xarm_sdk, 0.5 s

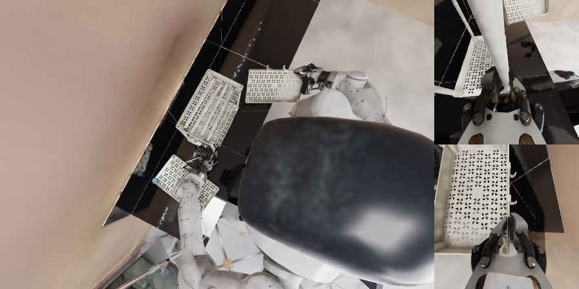R 22 -568 181, 91 -19 -38, 18 -63 75, 4. L 271 -119 97, -21 -93 -31, -98 21 2, 10. Camera 218 14 1062, 5 -15 -99, -95 -31 0
right.set_servo_cartesian([21.7, -567.6, 181.0, 116.8, -32.7, 63.2])
right.set_gripper_position(29)
left.set_servo_cartesian([271.3, -119.2, 96.7, 176.8, -72.0, -99.1])
left.set_gripper_position(68)

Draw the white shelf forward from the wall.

right.set_servo_cartesian([21.7, -567.6, 181.0, 116.8, -32.6, 63.1])
right.set_gripper_position(0)
left.set_servo_cartesian([226.5, -86.9, 97.6, 176.4, -72.1, -98.8])
left.set_gripper_position(0)
